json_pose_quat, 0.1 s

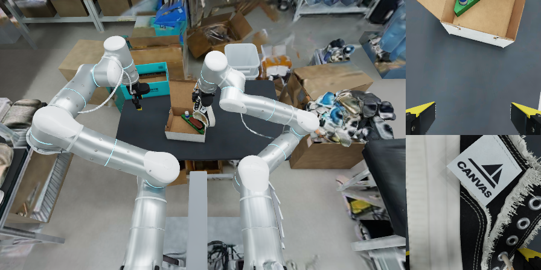R 748 15 282, 29 18 -94, -26 96 10, 80. L 739 392 270, 0 0 -100, -99 -12 0, 85. Camera -117 -18 1266, 53 2 -85, 0 -100 -2
{"right": {"position": [0.748, 0.015, 0.282], "rotation": [0.155, -0.124, 0.978, 0.071], "gripper": 0.080}, "left": {"position": [0.739, 0.392, 0.270], "rotation": [0.002, -0.749, 0.663, 0.001], "gripper": 0.085}}

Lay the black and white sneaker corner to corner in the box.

{"right": {"position": [0.748, 0.029, 0.279], "rotation": [0.161, -0.154, 0.972, 0.075], "gripper": 0.039}, "left": {"rotation": [0.001, -0.749, 0.662, 0.001]}}
